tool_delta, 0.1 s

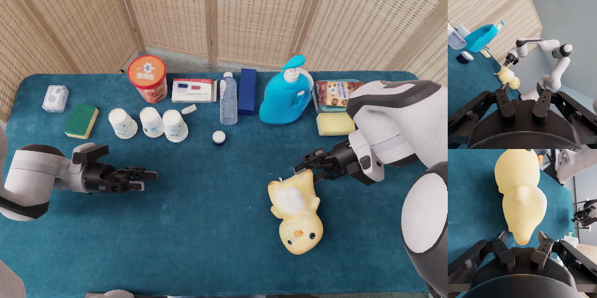R 237 780 239, -66 73 -20, -75 -65 12, 74. L -193 719 203, 98 -18 -12, -22 -78 -58, 64. Camera 859, 1 93 38, 100 -1 0

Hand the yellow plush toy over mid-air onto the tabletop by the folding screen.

R501503474500500500511 L500500500500500500500
